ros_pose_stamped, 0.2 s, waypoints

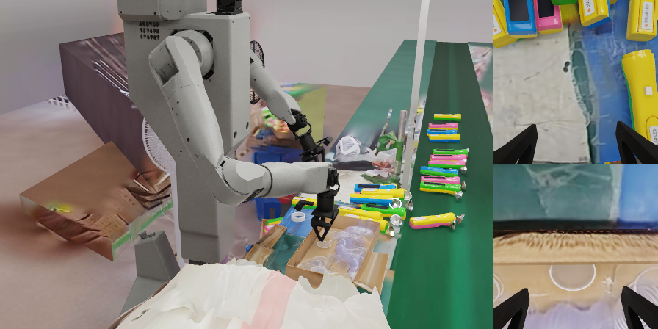R 445 -12 53, 1 0 -100, 8 100 0, 77. L 337 392 137, 51 -7 -86, -15 -99 -1, 65. Base. Head 0 60. Camera 744 -1619 892, -32 88 -34, 94 34 0
right_pose: {position: {x: 0.4452, y: -0.0123, z: 0.0525}, orientation: {x: 0.041, y: 0.999, z: 0.000, w: 0.003}}
right_gripper: {position: 0.0770}
left_pose: {position: {x: 0.3369, y: 0.3921, z: 0.1374}, orientation: {x: 0.960, y: -0.074, z: 0.268, w: 0.018}}
left_gripper: {position: 0.0651}
base: {forward: 0.0000, left: 0.0000, turn_left: 0.000}
head: {pan: 0.000, tilt: 1.045}

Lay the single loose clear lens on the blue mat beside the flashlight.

right_pose: {position: {x: 0.4433, y: -0.0163, z: 0.0278}, orientation: {x: 0.047, y: 0.999, z: -0.004, w: 0.001}}
right_gripper: {position: 0.0778}
left_pose: {position: {x: 0.3371, y: 0.3920, z: 0.1375}, orientation: {x: 0.960, y: -0.074, z: 0.268, w: 0.018}}
left_gripper: {position: 0.0662}
